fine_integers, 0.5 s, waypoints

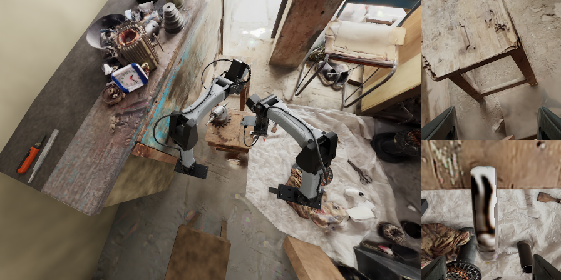R 308 -45 87, 1 -14 -99, 100 3 1, 61. L 501 141 213, 73 -4 -68, -29 -93 -25, 55. Camera -15 85 804, 26 18 -95, 24 -96 -12
30840,-4483,8673,21138,21690,-1457,6060,50064,14073,21309,-27256,5579,-11907,5526

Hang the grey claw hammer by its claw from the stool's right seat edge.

30813,-4507,8826,21144,21680,-1415,6082,50068,14071,21287,-27257,5580,-11903,5538
